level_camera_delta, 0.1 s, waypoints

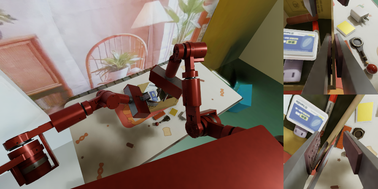R 103 560 425, -6 99 13, 78 13 -61, 31. L 71 599 410, 74 61 30, 34 6 -94, 4. Base. Head -17 52. Camera 692, 0 79 62, 100 0 0

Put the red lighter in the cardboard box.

R498499476499522505498 L496500503500500501496 B500500500 E500500
